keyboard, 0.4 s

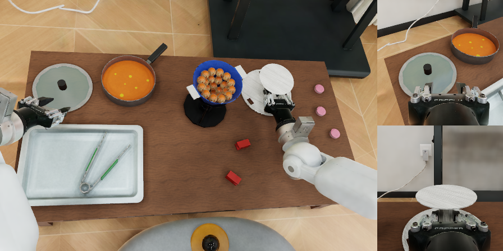R 412 810 542, -9 24 97, 100 0 9, 26. L -211 793 399, 31 68 66, 90 0 -43, 51. Camera 1068, 16 90 41, 98 -18 0

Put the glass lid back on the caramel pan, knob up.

R> x14 L> a13 f1 w21 i1 x1
